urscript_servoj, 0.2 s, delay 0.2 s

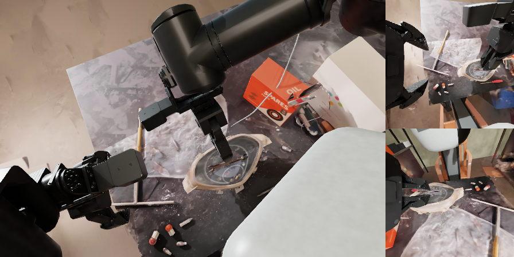R joints -106 -13 115 -97 -73 71 61, 261 -64 116, -60 -8 -79, 80 -10 -60, 11. L joints -113 72 -110 -149 43 61 -45, 302 179 152, 3 -26 -97, -99 14 -7, 92. Camera 167 76 772, 28 -15 -95, -47 -88 0
servoj([-1.8497, -0.2183, 2.0051, -1.6882, -1.2711, 1.2422, 1.0705]) # right
rq_move(224) # right
servoj([-1.9669, 1.2653, -1.9188, -2.5990, 0.7481, 1.0623, -0.7911]) # left
rq_move(0) # left

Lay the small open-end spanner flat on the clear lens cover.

servoj([-1.8606, -0.2237, 1.9885, -1.7016, -1.2866, 1.2664, 1.0357]) # right
rq_move(220) # right
